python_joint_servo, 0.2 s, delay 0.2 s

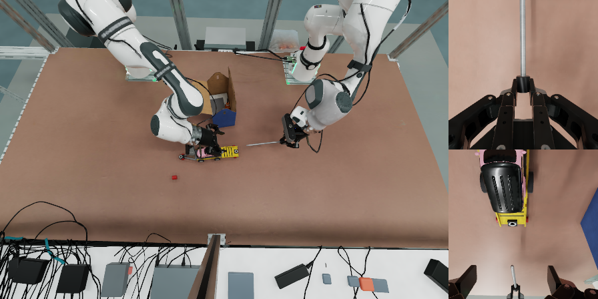R joints 27 40 13 -93 54 142 78, 538 30 140, -10 68 -73, -99 -12 2, 89. L joints -6 13 -11 -133 -22 150 85, 511 331 104, 2 -26 -96, -99 -12 1, 20. Camera 839 28 932, -32 0 -95, -2 100 1
right.servo_j([0.477, 0.692, 0.220, -1.615, 0.935, 2.486, 1.357])
right.gripper.move(0.089)
left.servo_j([-0.102, 0.235, -0.185, -2.317, -0.392, 2.619, 1.480])
left.gripper.move(0.020)

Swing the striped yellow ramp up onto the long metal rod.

right.servo_j([0.475, 0.747, 0.236, -1.554, 0.953, 2.499, 1.328])
left.gripper.move(0.000)
